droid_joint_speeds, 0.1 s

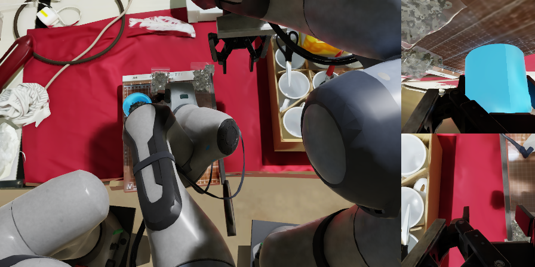R joints 10 9 11 -121 2 106 10, 416 -75 180, -40 -8 -91, -19 98 -1, 61. L joints 37 -56 -103 -164 -23 146 -95, 320 170 88, 36 67 -65, -87 50 3, 72. Camera -1 -26 907, 31 3 -95, 10 -100 0

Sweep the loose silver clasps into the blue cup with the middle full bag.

[0.00, 0.00, 0.00, 0.00, 0.00, 0.00, 0.00, 0.31, 0.04, -0.02, -0.03, 0.03, 0.01, -0.03, -0.01, 0.64]
